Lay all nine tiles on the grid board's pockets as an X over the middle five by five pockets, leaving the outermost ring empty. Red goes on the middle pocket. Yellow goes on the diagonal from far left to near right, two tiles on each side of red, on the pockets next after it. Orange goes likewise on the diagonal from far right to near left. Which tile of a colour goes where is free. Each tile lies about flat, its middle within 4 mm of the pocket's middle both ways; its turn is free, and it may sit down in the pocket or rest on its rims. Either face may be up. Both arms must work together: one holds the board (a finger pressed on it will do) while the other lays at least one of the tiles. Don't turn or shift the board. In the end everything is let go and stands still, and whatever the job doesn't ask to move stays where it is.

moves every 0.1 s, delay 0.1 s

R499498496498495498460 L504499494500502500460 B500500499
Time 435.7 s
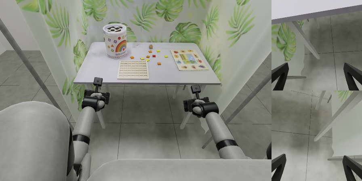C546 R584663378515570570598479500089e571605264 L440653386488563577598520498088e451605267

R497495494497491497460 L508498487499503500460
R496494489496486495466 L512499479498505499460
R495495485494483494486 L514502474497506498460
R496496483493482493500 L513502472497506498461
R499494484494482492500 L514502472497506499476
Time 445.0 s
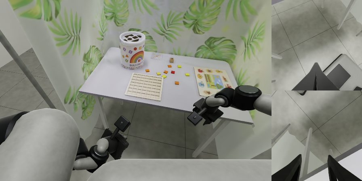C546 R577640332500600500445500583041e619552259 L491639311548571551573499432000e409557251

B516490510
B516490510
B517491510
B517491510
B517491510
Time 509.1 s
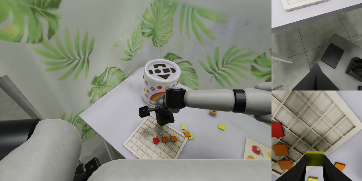C546 R531645337500600501496499600024e592556296 L470651284560571537553500415000e408540254

R476499505499494500500
R483499506499496500500
R492500504e493504503
R497504501
R500508498
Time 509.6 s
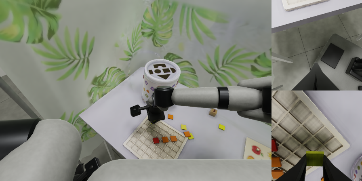C546 R523646340500600501489499599024e585558300 L470651284560571537553500415000e408540254

R500509499
R500506501
R500506500
R500506501
R500507502
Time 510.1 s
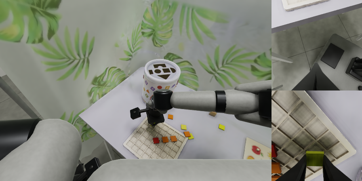C546 R522649339500600499489501599024e585560300 L470651284560571537553500415000e408540254

R500504502
hold
R500499502
R500498502
R500498502
R500499502
hold
R500501502
R501502502
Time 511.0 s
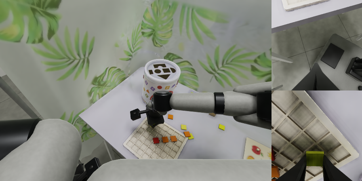C546 R522651339500600499489501599025e584561299 L470651284560571537553500415000e408540254

R501503502
R500503501
R500502500
hold
hold
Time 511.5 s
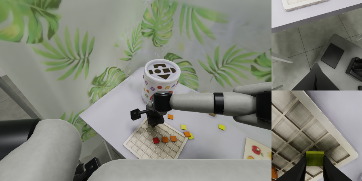C546 R523652340500600499489501599025e584562299 L470651284560571537553500415000e408540254

hold
R500502500
R500503500
R500503500
R499503500
R499502500
hold
R500500500500500500511
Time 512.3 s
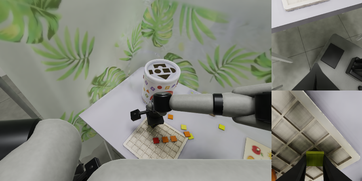C546 R523653340500600499489501599025e584562299 L470651284560571537553500415000e408540254

R500500500500500500511
R500500500500500500508
hold
hold
hold
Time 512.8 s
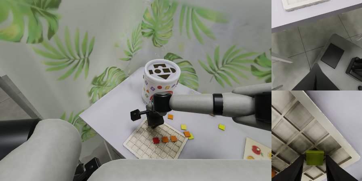C546 R523653340500600499489501599034e584562299 L470651284560571537553500415000e408540254

hold
R500493500
R500486500
R513481496
R530480492499500500500
R543488489
R543493488497501500500
R540495487497500500500
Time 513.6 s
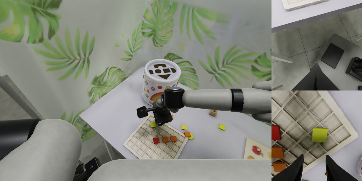C546 R531645338498600500488500599034e593555296 L470651284560571537553500415000e408540254

R528497491
R528498491498500500500
R530500487497499501500
R539501486
R531501491499501500500
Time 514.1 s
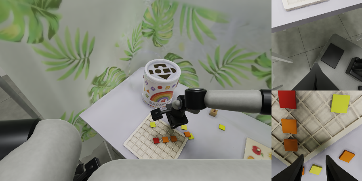C546 R546644333497600497486503599034e603548288 L470651284560571537553500415000e408540254

R526501489
R525500489498500501500
R528501488
R525501490498500500500
R518501491
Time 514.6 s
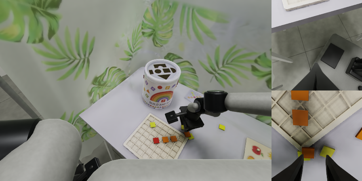C546 R559644330496600496486504599034e610543281 L470651284560571537553500415000e408540254

R511500494
R505505496
R500508497
R500509497
R500509496
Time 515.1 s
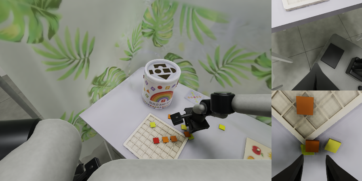C546 R563645328496600495486504599034e611541279 L470651284560571537553500415000e408540254

R499509498
R500509498
R500509498
R499506498
R500503498
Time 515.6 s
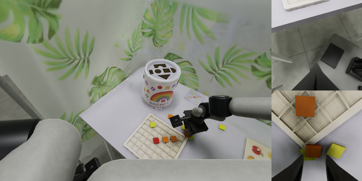C546 R563649328496600495486505599034e611544279 L470651284560571537553500415000e408540254

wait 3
R501504498499501500500
R502506498
R501506497
R499505498
R499505499
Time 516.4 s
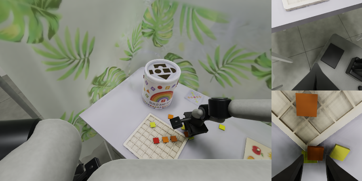C546 R564651327496600494487506599034e611545279 L470651284560571537553500415000e408540254

R499504499
hold
hold
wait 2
R500502501
R501503501
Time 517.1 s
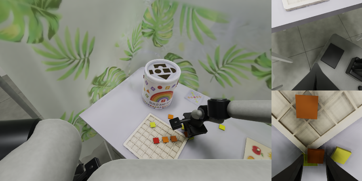C546 R563652327496600493487506599034e610546280 L470651284560571537553500415000e408540254

R501504501
R500503501
R499502501
R499502501
hold
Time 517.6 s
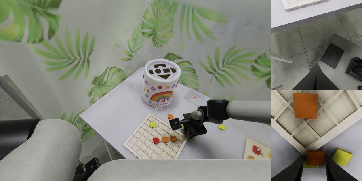C546 R564654327496600493487506599034e610546280 L470651284560571537553500415000e408540254

hold
R500500500500501500487
R500500500500501500487
R500500500500501500492
hold
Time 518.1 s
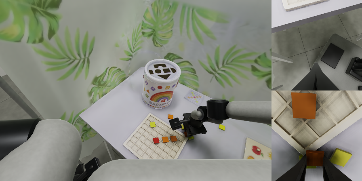C546 R564654327495600494487506599024e610547280 L470651284560571537553500415000e408540254

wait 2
R500493499500500500507
R501486500
R488481497
R481479496501501498500
R469484490
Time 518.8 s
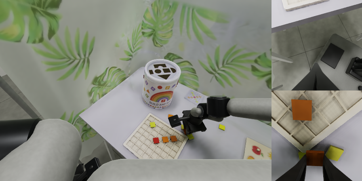C546 R561649328496600496488503599024e610545280 L470651284560571537553500415000e408540254

R462490489500499499500
R463492491
R462495491
R462497492501500499500
R462499490
